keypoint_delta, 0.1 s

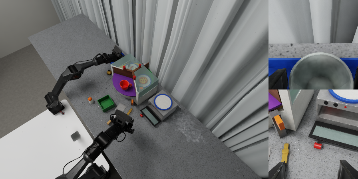R -34 859 347, 44 59 68, 84 0 -54, 49. L -93 1021 977, 64 55 53, 63 0 -77, 69. Camera 1065, 0 84 54, 100 0 0

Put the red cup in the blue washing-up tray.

R500500500496500503504500497 L497489498496501502502501495
